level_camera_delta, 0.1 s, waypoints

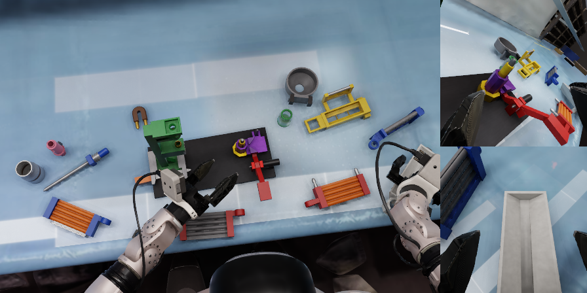R 425 894 204, 49 62 61, 78 1 -63, 82. L 2 855 194, 70 8 71, 57 -65 -50, 79. Camera 952, 0 96 28, 100 0 0

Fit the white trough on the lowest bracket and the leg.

R500499500499499499499 L500500501500500500501
